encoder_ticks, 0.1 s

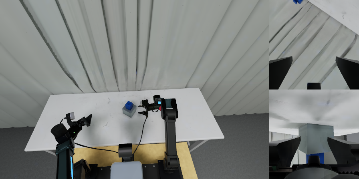R joints -1 144 90 -25 -61 -78, 455 -107 44, 10 88 -47, -99 12 1, 62. L joints 29 48 22 2 52 -22, 284 253 276, 87 -41 -26, 16 75 -65, 83. Camera -97 -37 1002, 64 -3 -77, -5 -100 0
2039,3687,3069,1760,1352,1164,62,2380,2592,2295,2068,2636,1794,83

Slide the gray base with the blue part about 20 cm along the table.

2041,3689,3072,1755,1350,1165,62,2380,2592,2295,2068,2636,1794,84
